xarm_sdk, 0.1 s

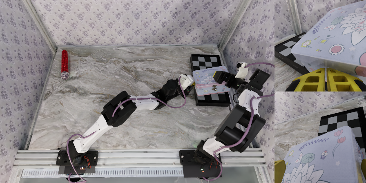R 371 -441 184, 85 27 -45, 8 -91 -40, 93. L 370 -298 115, 50 -86 -9, -86 -51 -1, 0. Camera -175 0 952, 51 1 -86, 0 -100 -1
right.set_servo_cartesian([371.2, -440.9, 183.9, -138.8, -52.8, -29.7])
right.set_gripper_position(846)
left.set_servo_cartesian([369.9, -298.1, 114.7, -174.5, -84.7, -65.1])
left.set_gripper_position(1)

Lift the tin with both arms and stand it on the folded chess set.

right.set_servo_cartesian([368.8, -436.3, 168.1, -134.5, -48.8, -31.1])
right.set_gripper_position(837)
left.set_servo_cartesian([364.1, -314.1, 123.1, -170.9, -88.1, -69.7])
left.set_gripper_position(10)
